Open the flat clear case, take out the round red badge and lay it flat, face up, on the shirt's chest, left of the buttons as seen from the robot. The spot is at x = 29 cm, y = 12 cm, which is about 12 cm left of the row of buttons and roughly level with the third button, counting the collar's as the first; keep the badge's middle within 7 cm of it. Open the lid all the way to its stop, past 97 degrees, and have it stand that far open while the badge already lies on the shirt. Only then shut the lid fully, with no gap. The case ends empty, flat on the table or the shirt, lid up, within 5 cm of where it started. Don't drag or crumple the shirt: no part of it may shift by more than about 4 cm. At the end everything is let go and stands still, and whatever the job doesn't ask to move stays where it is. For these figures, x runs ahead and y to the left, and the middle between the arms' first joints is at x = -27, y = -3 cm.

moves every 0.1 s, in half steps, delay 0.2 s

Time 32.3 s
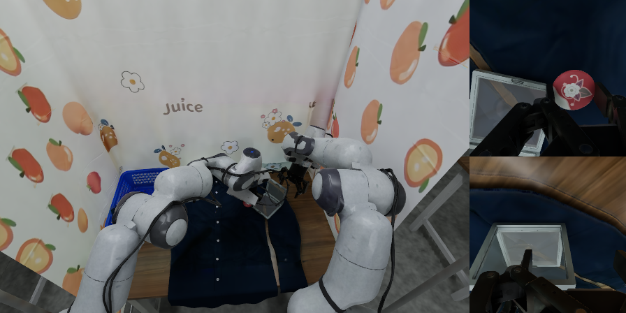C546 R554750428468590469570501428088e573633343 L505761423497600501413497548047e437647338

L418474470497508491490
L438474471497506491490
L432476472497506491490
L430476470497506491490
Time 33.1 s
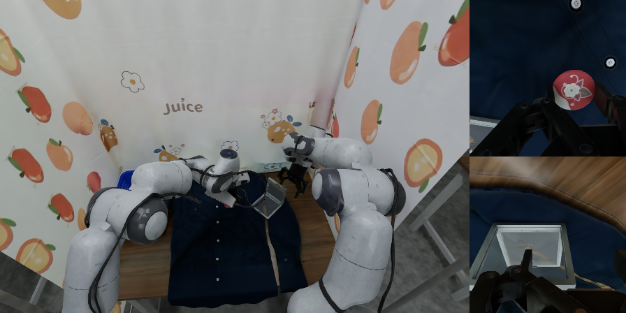C546 R554750428468590469570501428088e573633343 L482759422496600501413496550047e426636335

L422480471498504489490
L442480474498504489490
L435480475499504492490
L433482475499506492490
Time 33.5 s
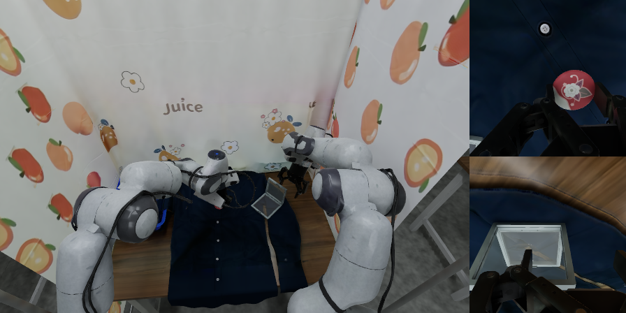C546 R554750428468590469570501428088e573633343 L470760420496600500413496549047e422632333

L423484475499506492490
L443484476500504490490
L437486477500504490490
L433490477500504490490
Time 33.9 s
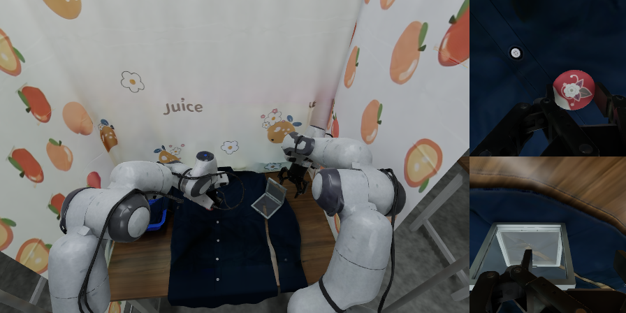C546 R554750428468590469570501429088e573633343 L459760419496600500413496550047e417629331

L425492477499504492490
L443490478499504492490
L453498480501504492490
L466504482502504490490
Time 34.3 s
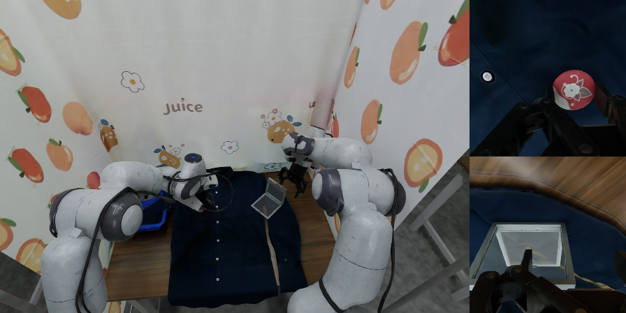C546 R554750427468589469570501429088e573633343 L448762418496600499413497550047e413628330

L472510483502504490490
L474510485502504490490
L478508488501504492490
L483504491501504492490
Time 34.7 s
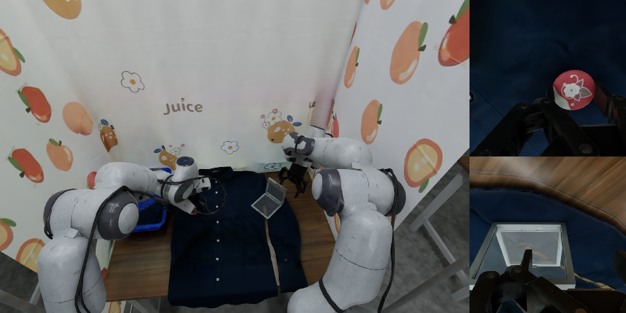C546 R554750428468589469570501429088e573633343 L441765417496600499413497550047e411627330

L489502494501504492490
L497504495501504492490
L503508496501504492490
L504512499501504492490
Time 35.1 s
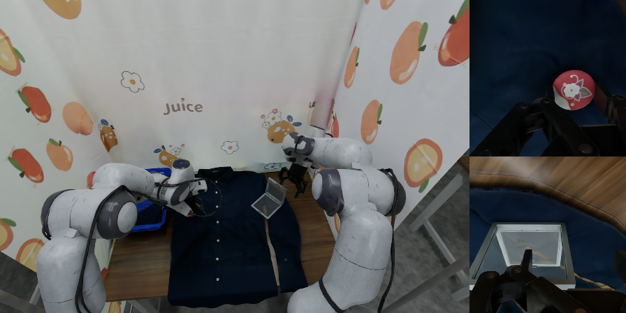C546 R554750428468589469570501429088e573633343 L437767415496600499413497550047e410627330

L506514499501506492490
L506510501501506492490
L508506501501506492490
L508500503501504492490
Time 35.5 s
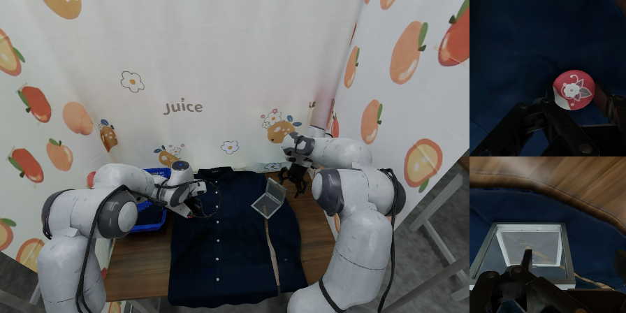C546 R554750428468589469570501429088e573633343 L436769415497600499413498549047e410628330

L508498503501504492490
L508498503501504492490
L508498503501504492490
L506500501501504492490
L504500499501502494490
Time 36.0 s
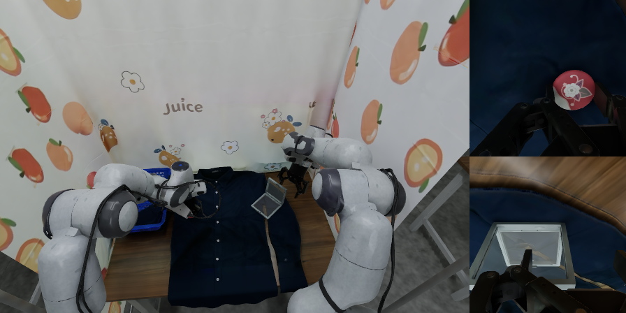C546 R554750428468589469570501429088e573633343 L437769415497600500414498550047e410628331

L505498497
L505498497
L505498497
L505498497
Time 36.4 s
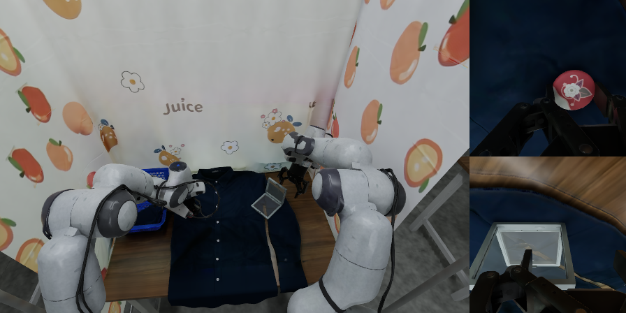C546 R554750428468589469570501429088e573633343 L437770416500600500414500551047e409628331

L503498496
L501498496
hold
hold
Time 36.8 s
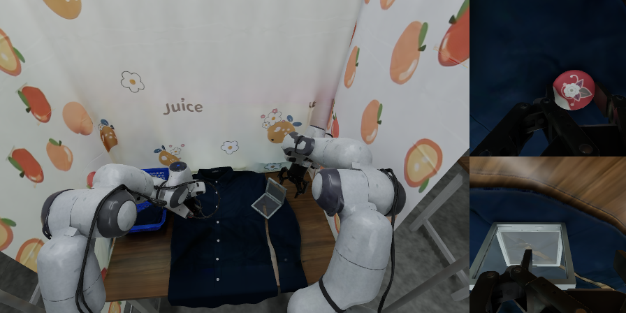C546 R554750428468589469570501429088e573633343 L437770416500600500414500551047e409628331

hold
hold
hold
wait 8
L500498502500500500524
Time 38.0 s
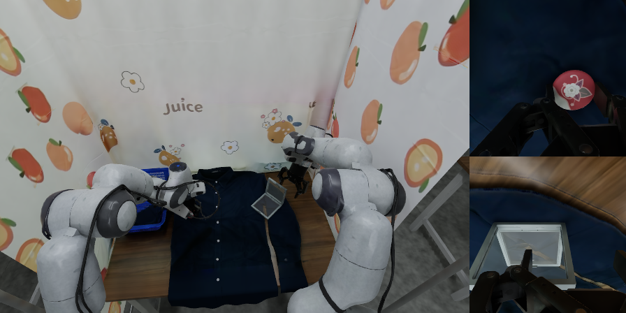C546 R554750428468589469570501428088e573633343 L437770415500600500414500551047e409628331

L499498504500500500524
L499498504500500500524
L499498504500500500517
L499498504
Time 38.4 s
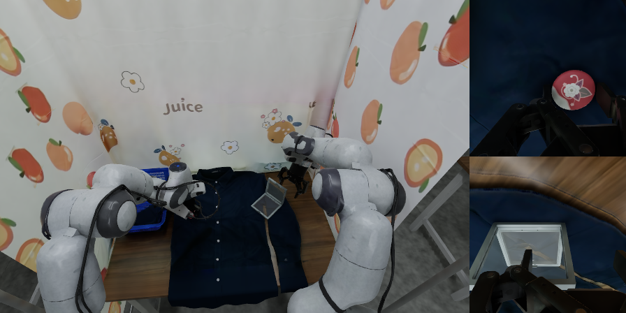C546 R554750428468589469570501428088e573633343 L437770415500600500414500551060e409628330

hold
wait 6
L502470502
L502440502
L498400498
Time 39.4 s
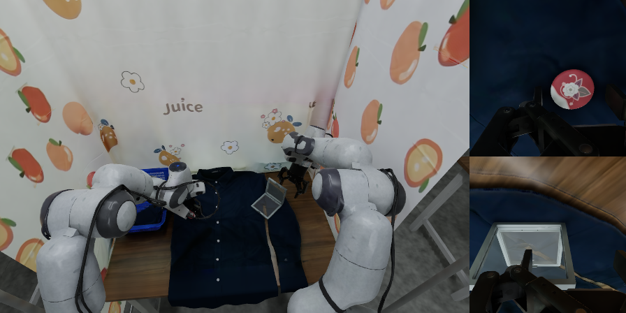C546 R554750428468589469570501428088e573633343 L437769415500600500414500551070e409627330

L495372495
L492356487
L489352480
L484358465
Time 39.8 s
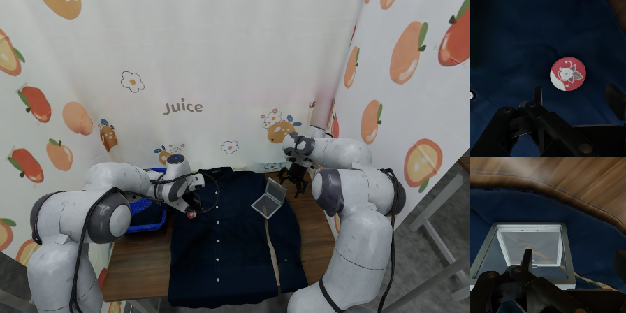C546 R554750428468589469570501428088e573633343 L438757416501600500414501551070e409622324

L479366454
L472376438
L467382430
L471422442
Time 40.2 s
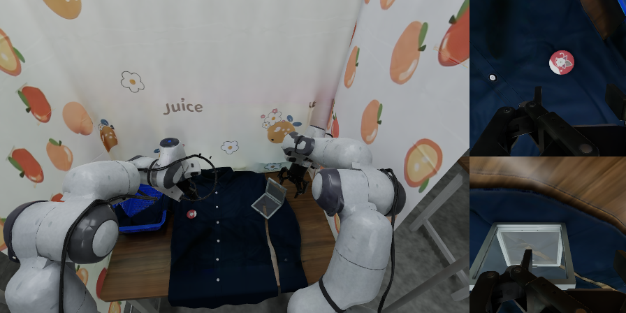C546 R554750428468589469570501428088e573633343 L437734413501600500414501551070e409614310

L478458460
L488490478
L494508489
L495512495
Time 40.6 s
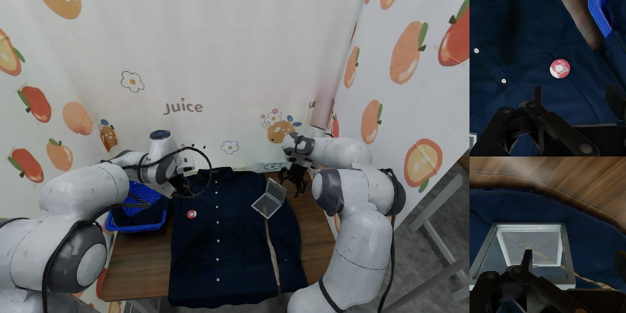C546 R554750428468589469570501428088e573633343 L434721406500600500414500551070e410609298

L496508499
L497502504
L501500506
L503500507
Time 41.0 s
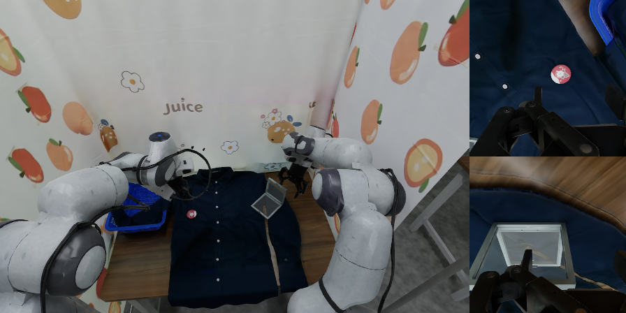C546 R554750428468589469570501428088e573633343 L433722404500600499414500551070e410608297

L503500507
L503500505
hold
hold
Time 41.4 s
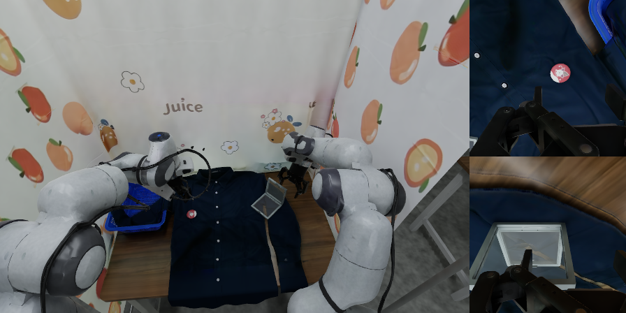C546 R554750428468589469570501428088e573633343 L433722405500600500414500551070e410608297

hold
R500500500500500500460
R500500500500500500460
R500500500500500500460
R500500500500500500460
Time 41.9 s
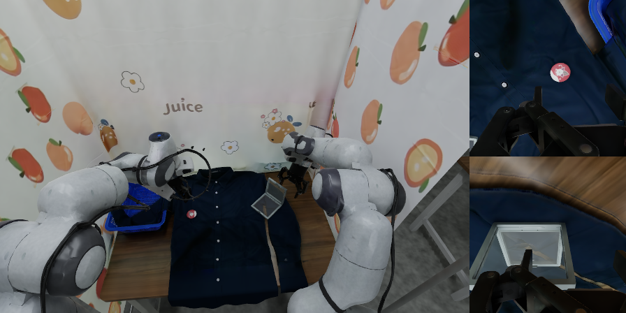C546 R554750428468589469570501428081e573633343 L433722405500600500414500551070e410608297

R500500500500500500460
R500500500500500500460
R500500500500500500462
R500500500500500500477
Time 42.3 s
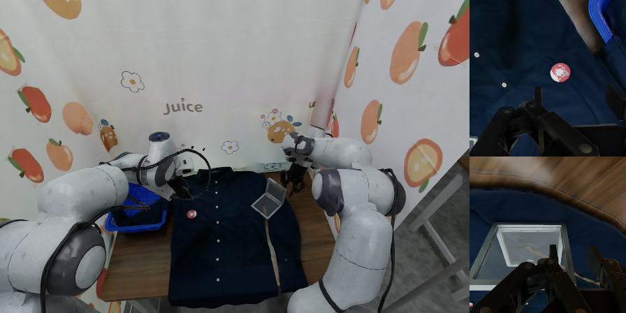C546 R554750428468589469570501428030e573633343 L433722405500600500414500551070e410608297

R500500500500500500491
R500500500500500500493
R500500500500500500493
R500500500500500500493
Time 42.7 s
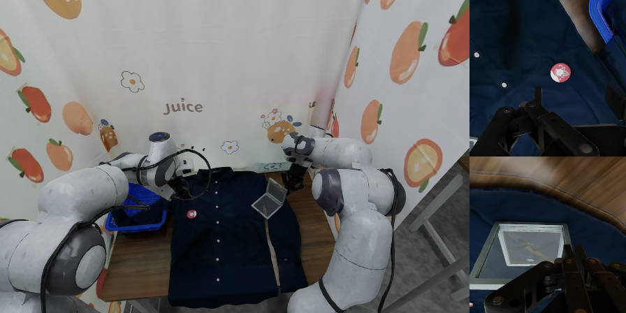C546 R554750428468589469570501428007e572633343 L433722405500600500414500551070e410608297

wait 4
R500500498
R498500498500500498493
R498498498503500496493
R497498495505500495493
R497498495505500495493
R495498493507500493493
R495500493508500491493
R495500491510500489493
R497494491508500489493
R500488490508500491493
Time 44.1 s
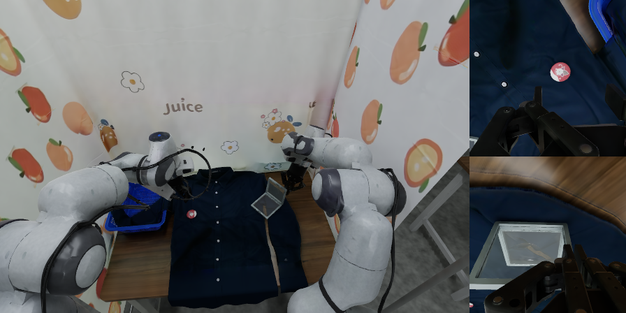C546 R553750428468590471570501429007e572632343 L433722405500600500414500551070e410608297

R502482490508500489493
R502482490508502487493
R500486488513502484493
R497492483516502478493
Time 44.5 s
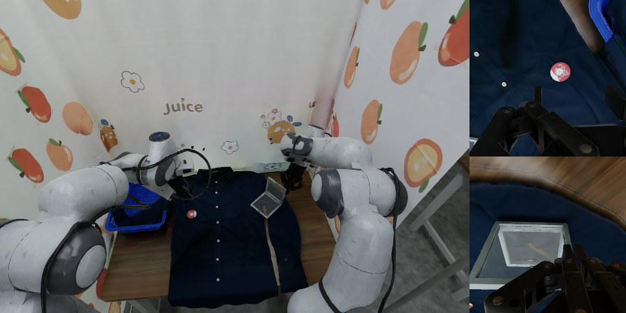C546 R553748427470591473570502429007e571629340 L433722405500600500414500551070e410608297

R498496477521502473493
R501496472523502469493
R506494466528502464493
R510492463533502461493
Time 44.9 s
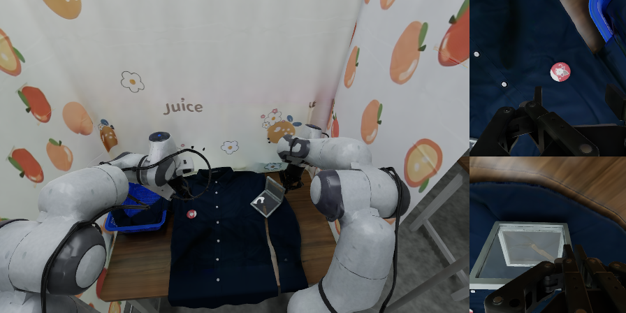C546 R551746427475595480570503429007e568625336 L433722405500600500414500551070e410608297

R513494462535502459493
R511496459536502457493
R509500461533500463493
R504504466530500468493
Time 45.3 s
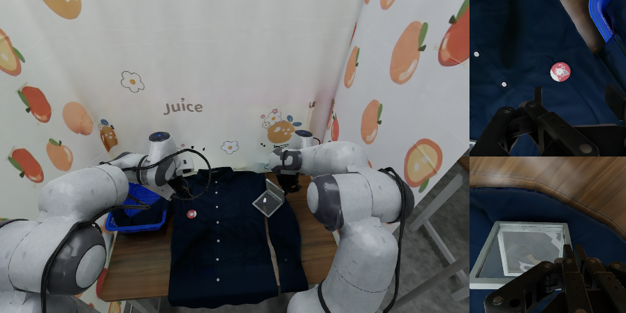C546 R551747425491599495570503429007e563619328 L433722405500600500414500551070e410608297

R502502474522500477493
R501504480519500481493
R500504486519500483493
R500502490516500487493
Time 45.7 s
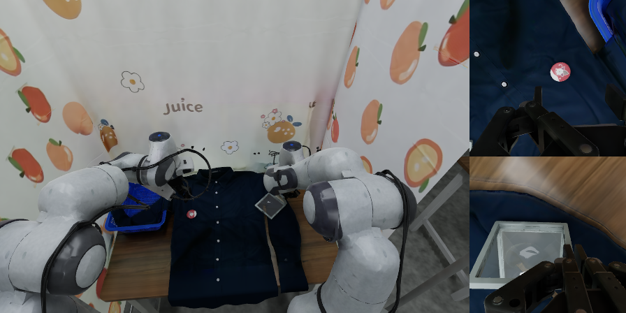C546 R552748421505600507571501429007e560615322 L433722405500600500414500551070e410608297

R497500491514500490493
R497498491512500492493
R499496494509500493493
R497496493507500493493
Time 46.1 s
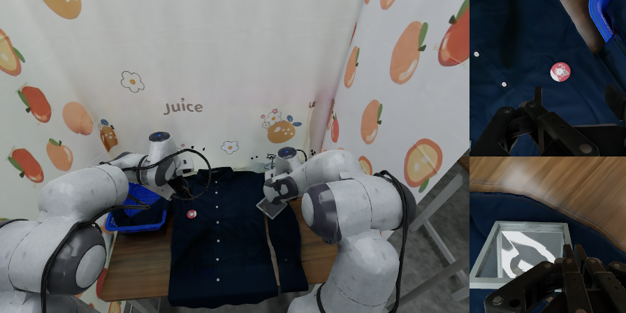C546 R552749420511599512571501429007e559614321 L433722405500600500414500551070e410608297

R497494495507500495493
R497494495507500497493
R499494496507500497493
R499494496507498497493
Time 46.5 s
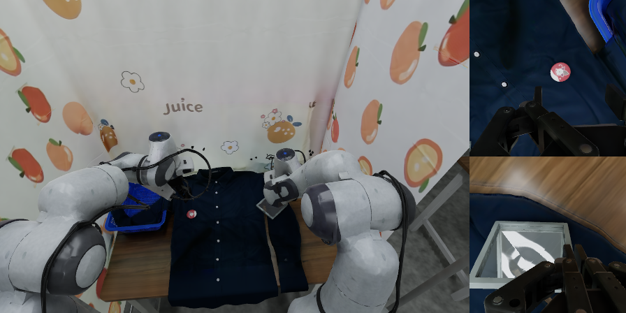C546 R552750420512598513570501429007e558614321 L433722405500600500414500551070e410608297

R497494493
R497494495
R498494498
R500496500
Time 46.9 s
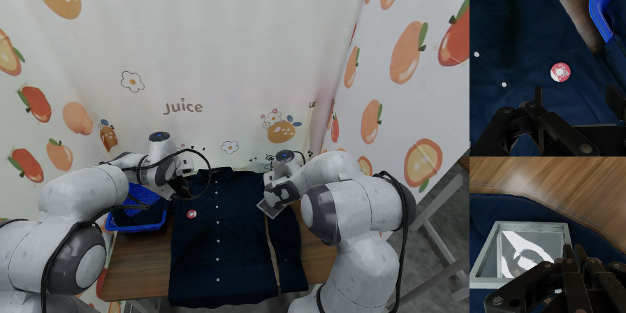C546 R552749419513598515571502429007e558613320 L433722405500600500414500551070e410608297

hold
hold
R502504502
R500504502
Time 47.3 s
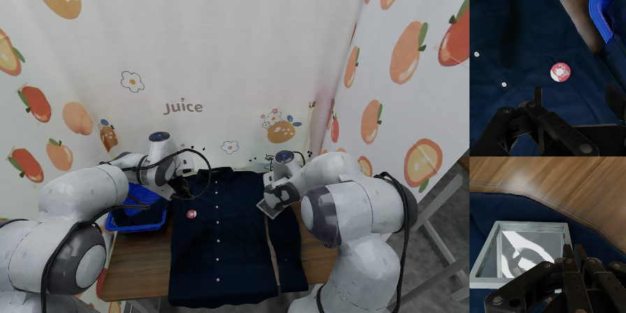C546 R551749419514598516571502429007e558613319 L433722405500600500414500551070e410608297

R500504502
R500504502
R500504502
R500504502
R500504502
R500504502
R500504502
R500504502
R500504502
R500504502
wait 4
R501498504
R501498504
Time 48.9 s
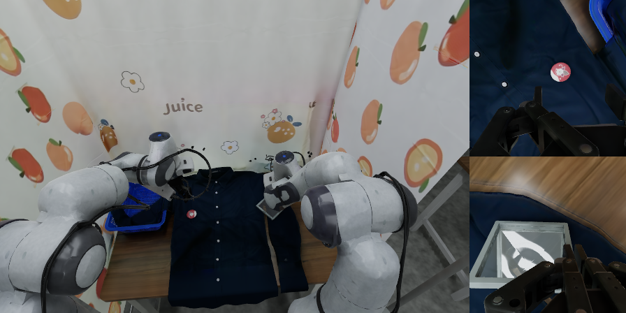C546 R551749419514598516571502429007e558613319 L433722405500600500414500551070e410608297

R501498504500500500514
R501498504500500500514
R501498504500500500514
R500498502500500500506
hold
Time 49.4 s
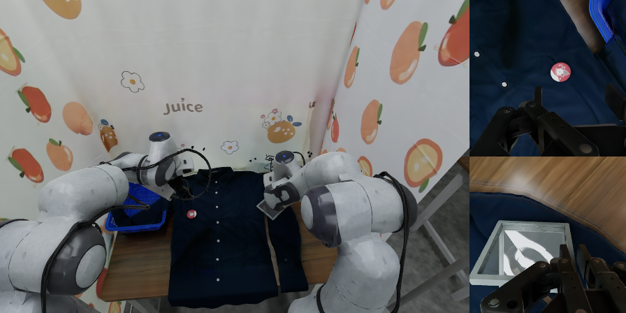C546 R551749419514598516571502429018e558613319 L433722405500600500414500551070e410608297

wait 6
R488506486498504498500
R478512474496506497500
R468526464496506497500
R461538457
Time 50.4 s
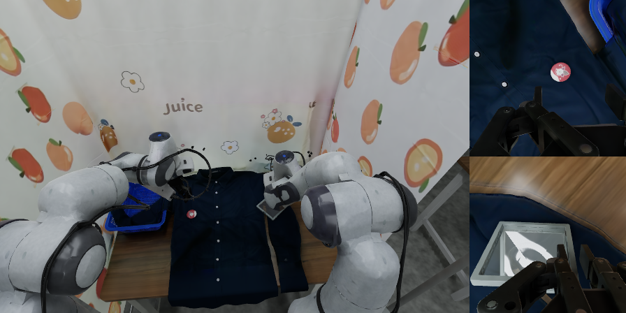C546 R551749419514598516570502429021e558613319 L433722405500600500414500551070e410608297

R463548455
R468552460
R477542470
R486538477
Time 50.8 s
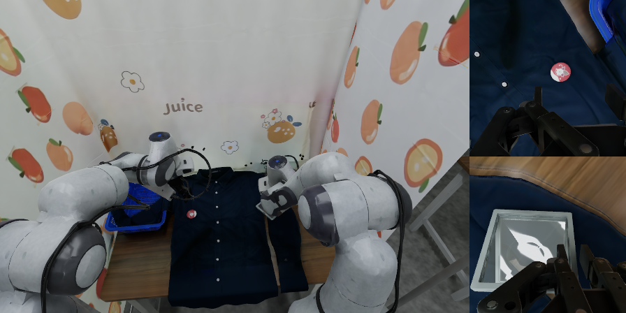C546 R547753415515598514569500428021e556614321 L433722405500600500414500551070e410608297

R491532482
R494528487
R494526487
R494522487
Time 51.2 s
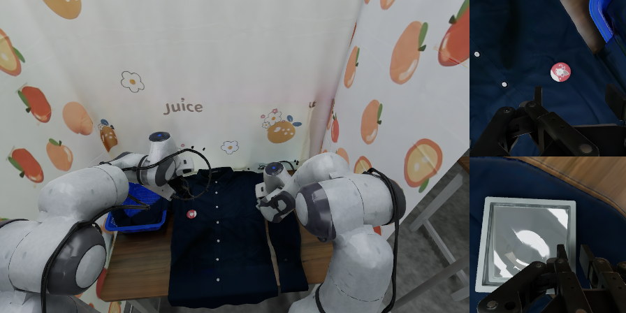C546 R544760412515598514569499428021e556616324 L433722405500600500414500551070e410608297

R496516487
R496516489
R498516489
R497516491
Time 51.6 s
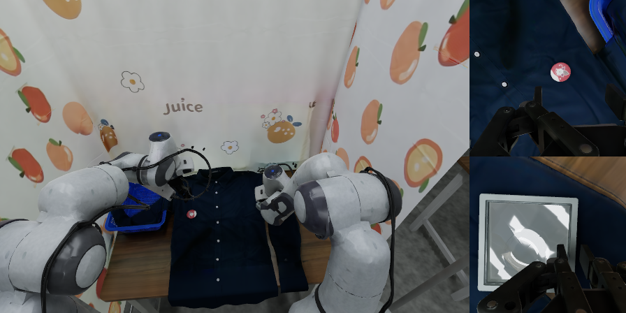C546 R543763411515598514569499428021e556617326 L433722405500600500414500551070e410608297

R497512491
R497508491
R497508491
R497508491
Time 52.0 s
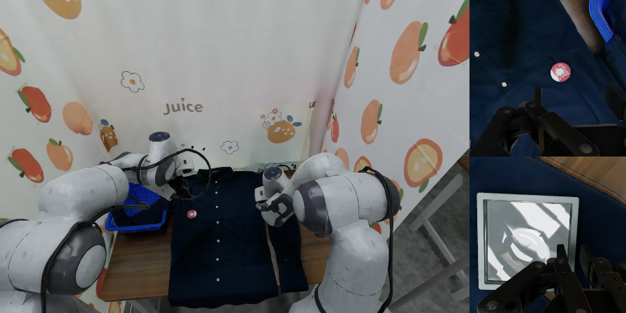C546 R543764411515598514569499428021e555617327 L433722405500600500414500551070e410608297

R497508491
R497508491
R498508489
R500508490
R500506490
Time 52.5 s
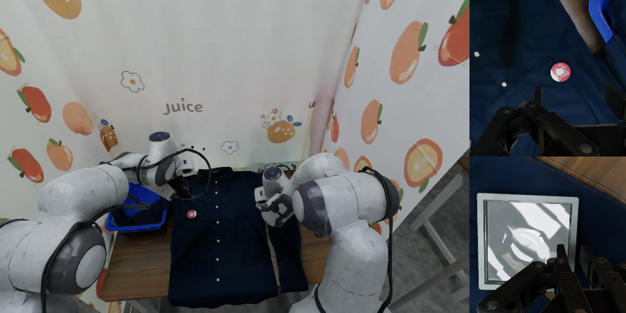C546 R543765411516598515569500428021e555617327 L433722405500600500414500551070e410608297

R500506490
R500480490
R502454490
R508412491
R516372490
R531340487
R539326484
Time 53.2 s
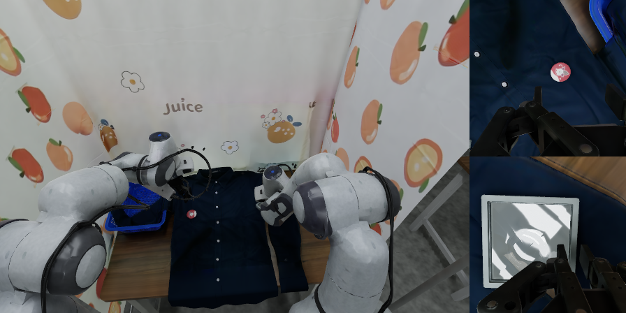C546 R543761412515598515569501427021e555616324 L433722405500600500414500551070e410608297

R532368477
R519418473
R505464468
R499492471495498503500
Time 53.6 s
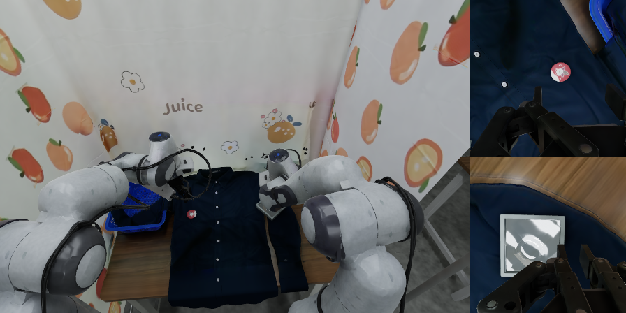C546 R548741414516597516568501427021e556610312 L433722405500600500414500551070e410608297

R498498475493498503500
R499492482495498503500
R500488488
R502486490
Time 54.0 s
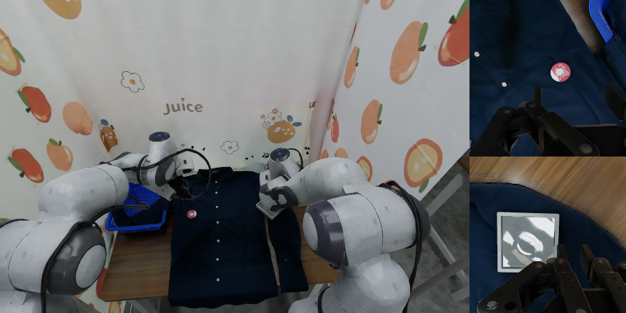C546 R548739412516598515569500427021e556609308 L433722405500600500414500551070e410608297

R501488492
R501490494
R501494496
hold
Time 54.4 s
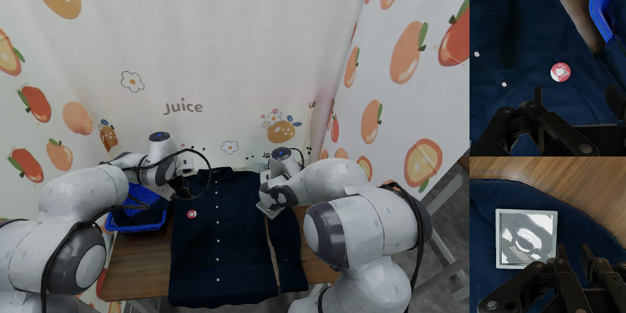C546 R548738411515598514569500428021e556608307 L433722405500600500414500551070e410608297

hold
R500504502
R500504502
R500504502
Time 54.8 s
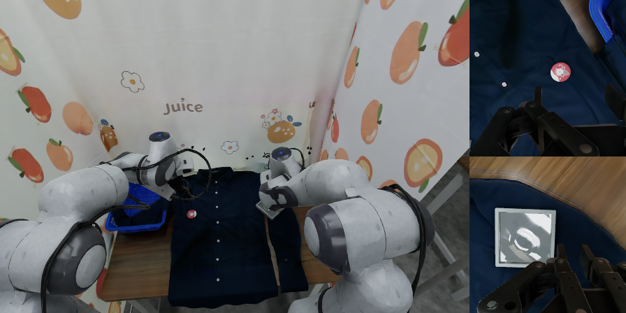C546 R548738410515598515569500428021e556608306 L433722405500600500414500551070e410608297

R499504504
R499502504
R499502504
R499502504
R499502504
R499502504
R499502504
R499502504
R499502504
R499502504
R499502504
R499502504
R499502504
R499502504
R499502504
R499502504
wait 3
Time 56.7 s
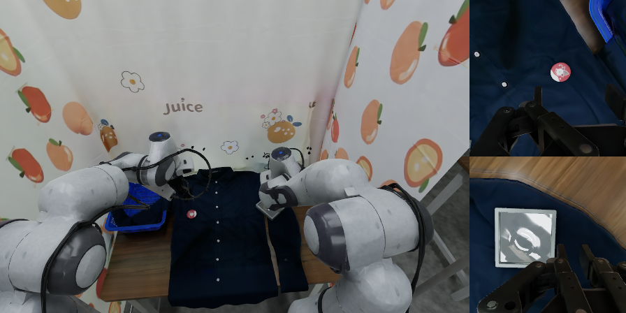C546 R548738410515598514569500428021e556608306 L433722405500600500414500551070e410608297

done
